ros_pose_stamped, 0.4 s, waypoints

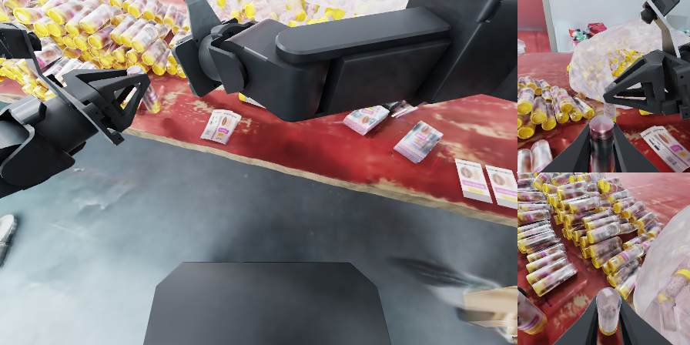R 557 140 73, 65 65 -39, 72 -70 2, 19. L 495 204 77, 81 -59 0, -59 -81 2, 19. Base. Camera 219 25 275, 51 0 -86, 0 -100 1
right_pose: {position: {x: 0.5568, y: 0.1395, z: 0.0725}, orientation: {x: -0.765, y: -0.330, z: -0.514, w: 0.207}}
right_gripper: {position: 0.0186}
left_pose: {position: {x: 0.4950, y: 0.2044, z: 0.0771}, orientation: {x: 0.674, y: -0.213, z: 0.670, w: 0.227}}
left_gripper: {position: 0.0186}
base: {forward: 0.0000, left: 0.0000, turn_left: 0.000}

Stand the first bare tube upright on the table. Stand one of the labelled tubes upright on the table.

right_pose: {position: {x: 0.5641, y: 0.1459, z: 0.0634}, orientation: {x: -0.765, y: -0.317, z: -0.520, w: 0.210}}
right_gripper: {position: 0.0000}
left_pose: {position: {x: 0.4965, y: 0.2123, z: 0.0778}, orientation: {x: 0.674, y: -0.209, z: 0.675, w: 0.217}}
left_gripper: {position: 0.0000}
